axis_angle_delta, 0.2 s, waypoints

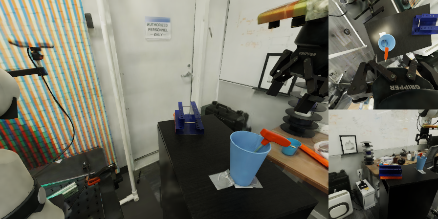R 570 -180 236, -18 12 -98, 55 84 0, 87. Camera 210 -308 365, 42 80 -42, 88 -47 -3

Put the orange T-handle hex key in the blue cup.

position: 0.0 0.0 0.0; gripper: 8.8
